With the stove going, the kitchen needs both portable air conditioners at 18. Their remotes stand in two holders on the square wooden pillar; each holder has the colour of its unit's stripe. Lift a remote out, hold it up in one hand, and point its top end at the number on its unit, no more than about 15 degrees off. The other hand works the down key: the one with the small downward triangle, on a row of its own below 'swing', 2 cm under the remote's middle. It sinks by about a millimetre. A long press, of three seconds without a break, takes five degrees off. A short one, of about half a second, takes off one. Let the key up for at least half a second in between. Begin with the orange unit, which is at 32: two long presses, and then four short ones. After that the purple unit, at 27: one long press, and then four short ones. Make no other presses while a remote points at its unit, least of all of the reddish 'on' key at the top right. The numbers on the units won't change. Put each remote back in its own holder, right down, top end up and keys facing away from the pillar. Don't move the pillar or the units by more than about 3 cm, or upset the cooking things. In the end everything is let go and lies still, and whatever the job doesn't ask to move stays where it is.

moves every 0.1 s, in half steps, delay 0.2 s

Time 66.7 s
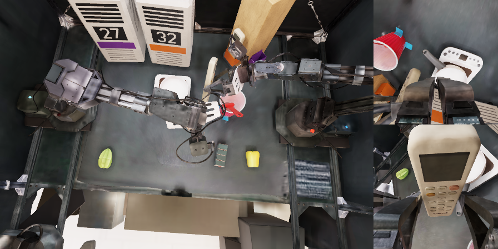C575 R517665324413550503537561570045 L506667303503594534598490519000

R440506452473478482490 L463508463504530530500
R442510454472478478490 L465514461504528528500
R447512462474482476490 L480516471501518520500
R451512464476484474490 L493514484501510512500
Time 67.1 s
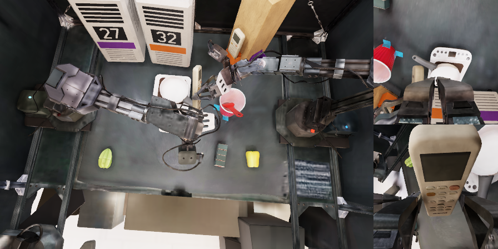C575 R507668317420557484537569562045 L500665297496593536600504503000

R456514469478486470490 L502514496500504506500
R458514473480486467490 L502514498
R462512479484490467490 L504512498
R467510482486492467490 L502514498
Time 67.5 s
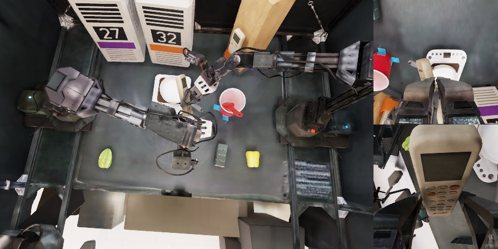C575 R498673312435568467546570554045 L498666295493593537600509497000

R471510482489494465490 L502510498
R473508484491494465490 L502506498
R477504484493496462490
R479500484495496462490
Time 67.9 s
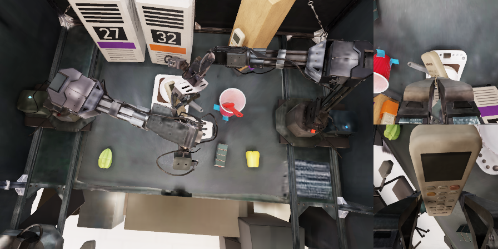C575 R493679309455579458561562549045 L498667295492592537599510496000

R484494479497498464490
R486490475499498464490
R493482466503498464490
R497476460504496468490
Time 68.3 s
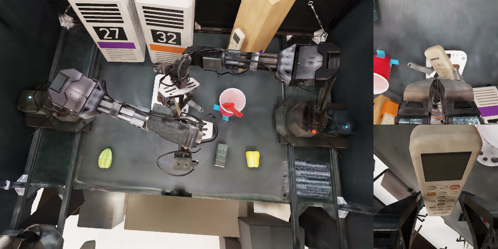C575 R490684307478586455576544548045 L498667295492592537599511496000

R499472466502496480490
R502468470501496490490
R502468476502498494490
R502466478502498496490
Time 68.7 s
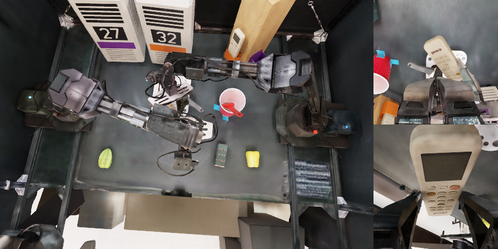C575 R489685302498590456583526550045 L498667295492592537599511496000

R504466476500498496490
R504466476500496496490
R502466476500498498490
R502466478500498500490
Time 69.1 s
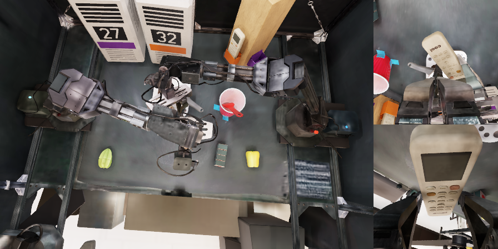C575 R490684300505590457584520551045 L498667295492592537599511496000

R503470482
R501470490
R499472492
R499472492
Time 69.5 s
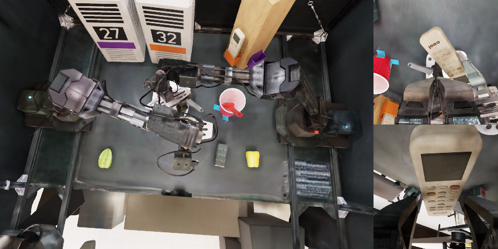C575 R490684297509590458584516552045 L498667295492592537599510496000

R499470492
R499470492
R500472494
R500474494
R500478496
R500488498
hold
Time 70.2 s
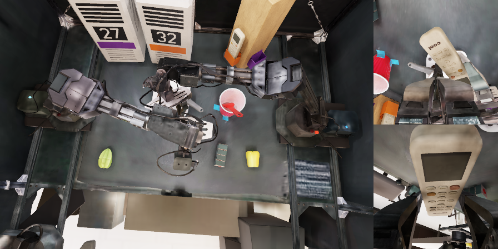C575 R490681297507590457584518552045 L498667295492592537599511496000

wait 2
L492512505500500506500
L484522505501500512500
L480528505501502516500
L484522505501500514500
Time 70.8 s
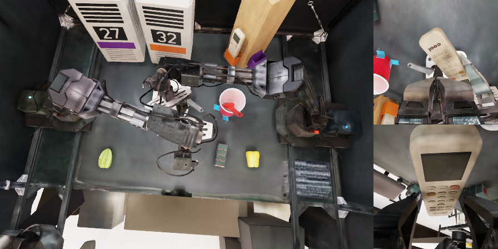C575 R490680296506590457584519552045 L498668294491592537599512496000

L484522507503500512500
L484522507503500512500
L484522507501500512500
L485522509501500512500
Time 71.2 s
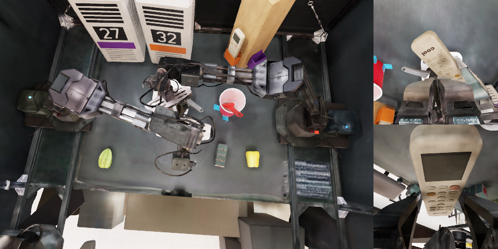C575 R490680296506590457584519552045 L496670295485592538598518495000

L485522509501500512500
L487520509503500512500
L488514505503500510500
L492512505501500508500
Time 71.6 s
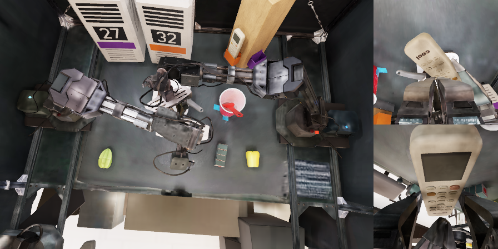C575 R490680296506590457584519552045 L494673295481591538597522495000

L494510502
L496510504
L496508504
L496508506
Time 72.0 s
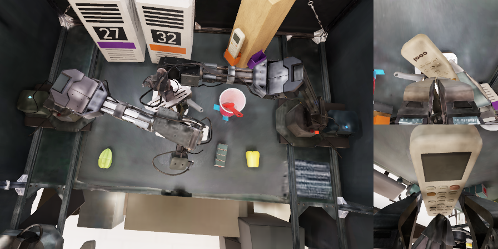C575 R490680296506590457584519552045 L493674295479590538597525494000

L496508504
L496506502
hold
hold
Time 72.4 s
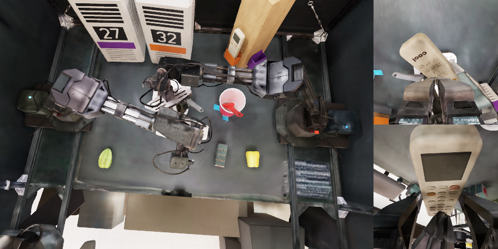C575 R490680296506590457584519552045 L493674296478590538596526495000

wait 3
L502504498
L502510500
L502516498
L502516498
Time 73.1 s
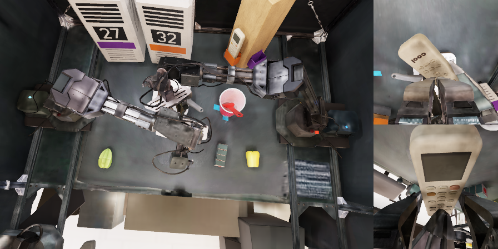C575 R490680296506590457584519552045 L493675296477590538596526495000

L502518498
L502514498
L502512496
L502510494
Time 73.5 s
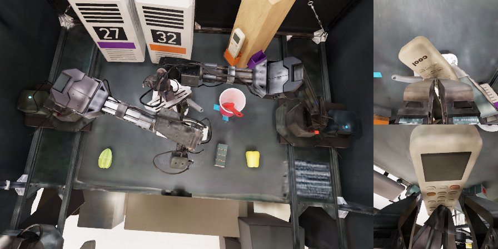C575 R490681297506591458584518552045 L493677296478590538596526494000

L502510494
R500498496 L500510496
R500500496 L500510496
L502512494
L502512494
L502510494
L500510494
L500512494
L502512494
L502512496
L502512496
L500512494
L502512496
L502510496
L502512496
L502512496
L502512496
L502512496
L502512496
L502512496
L502512496
L502512496
L502512496
L502512496
L502512496
L502512496
L502512496
L502512496
L502512496
L502512496
L502512496
L502512496
L502512496
L502506498
L500500498
L500488498
L500476498
L502480498
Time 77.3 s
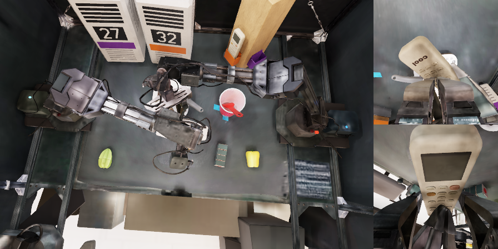C575 R490680296506590457584519551045 L493677296478590538596526494000

R502504504 L504488498
R502502506 L504494500
R500502504 L504496498
L504516498
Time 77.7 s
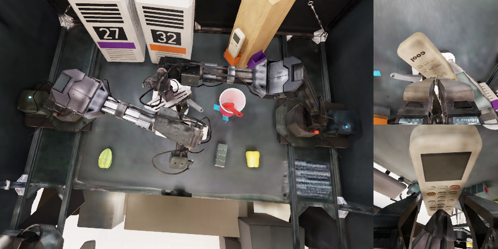C575 R490680296506590457584519551045 L492674296477589538596527495000

L504534498
L502532498
L496520500
L496512498
